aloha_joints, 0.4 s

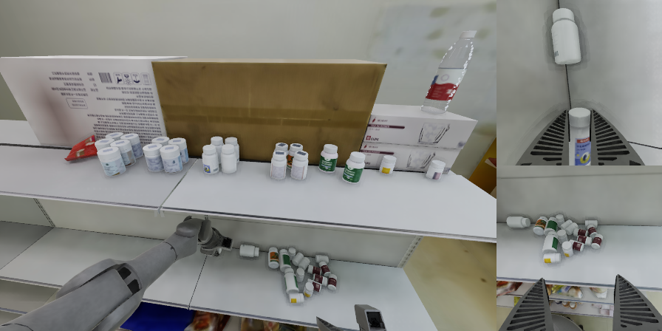R joints -100 0 6 -135 2 -44 5, 351 -258 131, 67 1 -74, -1 -100 -2, 119. L joints 16 16 46 -48 51 7 -41, 675 162 48, 45 -8 -89, -86 21 -45, 37. Base. Camera 58 24 855, 87 0 -50, 0 -100 0
[0.278, 0.286, 0.803, -0.843, 0.893, 0.129, -0.724, 0.31, -1.740, -0.006, 0.099, -2.364, 0.041, -0.765, 0.085, 0.99, 0.000, 0.000, 0.000]

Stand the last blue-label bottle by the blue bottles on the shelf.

[0.532, 0.521, 0.631, -1.435, 0.824, 0.239, -0.859, 0.00, -1.740, -0.006, 0.099, -2.364, 0.041, -0.765, 0.085, 0.99, 0.000, 0.000, 0.000]
